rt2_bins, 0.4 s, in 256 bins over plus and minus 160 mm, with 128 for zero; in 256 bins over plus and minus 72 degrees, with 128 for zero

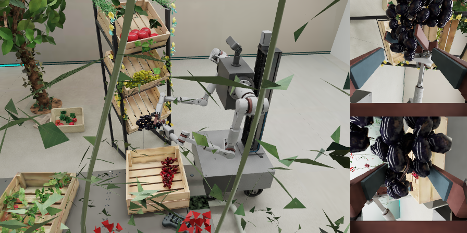R 569 25 239, 25 91 -33, 0 -34 -94, 65. L 531 47 261, 37 -91 -19, 6 -18 98, 76. Camera 582 1624 1419, -8 -82 -56, -99 10 0

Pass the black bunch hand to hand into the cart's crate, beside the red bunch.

0 128 128 128 128 128 128 173 129 124 129 128 128 128 0
